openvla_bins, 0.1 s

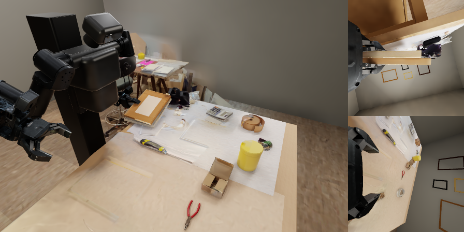R -344 103 644, 82 51 26, -6 52 -85, 107. L -232 -75 1334, 90 26 -36, -9 -69 -72, 34. Camera 720, 0 -84 -55

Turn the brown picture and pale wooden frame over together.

128 128 128 128 128 128 255 129 119 124 151 134 119 0
